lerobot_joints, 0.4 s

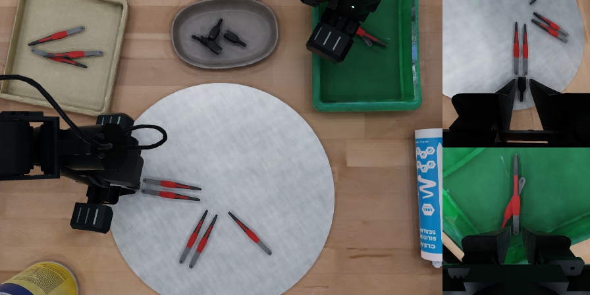R joints -42 111 71 -50 1 -13, 229 -213 17, 0 0 -100, -87 49 0, 16. L joints 3 89 38 -13 19 2, -50 149 21, -33 -40 -85, -95 14 29, 23. Camera -2 -15 704, 2 1 -100, -1 -100 -1
{"right_j1.pos": -41.9, "right_j2.pos": 110.6, "right_j3.pos": 71.2, "right_j4.pos": -50.4, "right_j5.pos": 0.6, "right_j6.pos": -13.0, "right_grip.pos": 21, "left_j1.pos": 2.6, "left_j2.pos": 89.2, "left_j3.pos": 37.6, "left_j4.pos": -13.3, "left_j5.pos": 18.6, "left_j6.pos": 2.0, "left_grip.pos": 29}

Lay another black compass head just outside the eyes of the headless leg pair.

{"right_j1.pos": -41.9, "right_j2.pos": 110.8, "right_j3.pos": 71.4, "right_j4.pos": -50.7, "right_j5.pos": 0.5, "right_j6.pos": -12.9, "right_grip.pos": 0, "left_j1.pos": 11.4, "left_j2.pos": 92.7, "left_j3.pos": 52.9, "left_j4.pos": -31.0, "left_j5.pos": 17.2, "left_j6.pos": 18.2, "left_grip.pos": 28}
